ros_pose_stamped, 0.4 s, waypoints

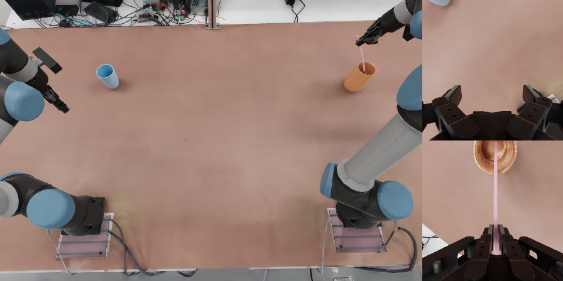R 623 -579 248, 17 34 -93, -88 47 1, 7. L 329 530 324, -1 -1 -100, -68 -74 1, 85. Camera -117 26 1033, 38 0 -92, -2 -100 -1
right_pose: {position: {x: 0.6230, y: -0.5795, z: 0.2483}, orientation: {x: -0.506, y: 0.841, z: 0.103, w: 0.164}}
right_gripper: {position: 0.0067}
left_pose: {position: {x: 0.3285, y: 0.5302, z: 0.3235}, orientation: {x: 0.932, y: -0.363, z: -0.004, w: 0.006}}
left_gripper: {position: 0.0849}

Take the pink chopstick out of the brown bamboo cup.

right_pose: {position: {x: 0.6478, y: -0.5342, z: 0.3175}, orientation: {x: -0.515, y: 0.854, z: 0.038, w: 0.062}}
right_gripper: {position: 0.0000}
left_pose: {position: {x: 0.3284, y: 0.5302, z: 0.3234}, orientation: {x: 0.932, y: -0.363, z: -0.004, w: 0.006}}
